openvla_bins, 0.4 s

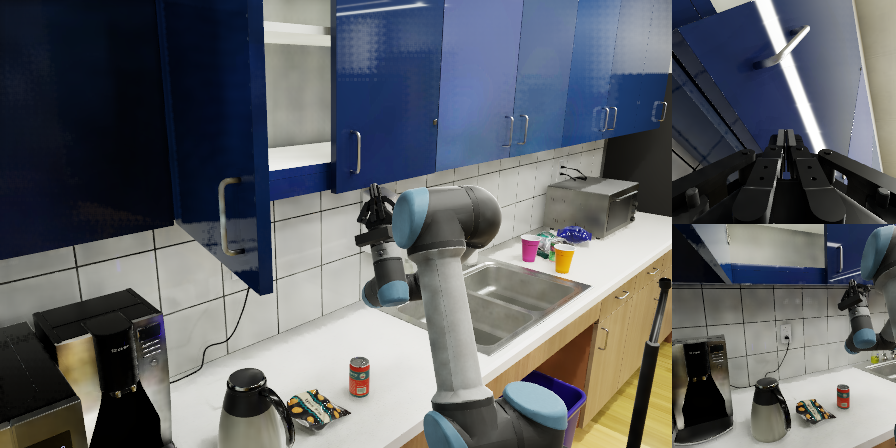R 104 -87 1356, -14 -93 33, 86 -28 -42, 1. Camera 850, 0 -96 -27

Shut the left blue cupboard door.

99 164 54 142 149 116 0
